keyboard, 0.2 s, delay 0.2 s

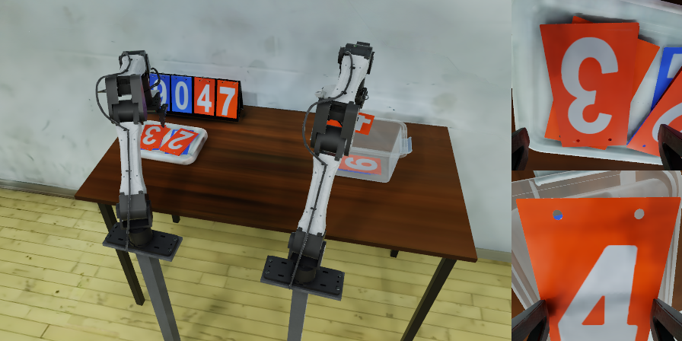R 283 736 1035, 10 97 24, 39 -26 89, 74. L -381 862 1185, 0 100 -1, 100 0 -4, 97. Camera 943, 0 68 74, 100 0 0

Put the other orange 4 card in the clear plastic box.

R> d20 f14 w3 k1 q3 x3
